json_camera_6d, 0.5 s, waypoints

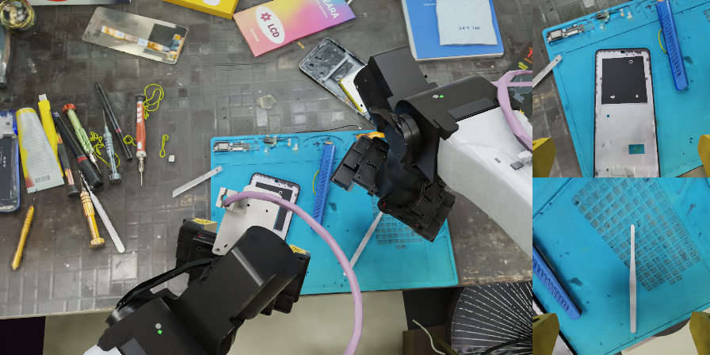R 150 31 641, 0 33 94, 84 52 -18, 84. L -19 79 611, 20 -32 93, 96 27 -12, 94. Camera 699, 0 -33 -94
{"right": {"position": [0.150, 0.031, 0.641], "rotation": [0.548, -0.790, 0.275, 0.836, 0.519, -0.178], "gripper": 0.084}, "left": {"position": [-0.019, 0.079, 0.611], "rotation": [0.215, -0.908, -0.359, 0.955, 0.272, -0.116], "gripper": 0.094}}

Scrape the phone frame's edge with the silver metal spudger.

{"right": {"position": [0.153, 0.031, 0.614], "rotation": [0.548, -0.785, 0.289, 0.836, 0.513, -0.194], "gripper": 0.085}, "left": {"position": [-0.029, 0.086, 0.594], "rotation": [0.238, -0.916, -0.321, 0.956, 0.280, -0.089], "gripper": 0.094}}
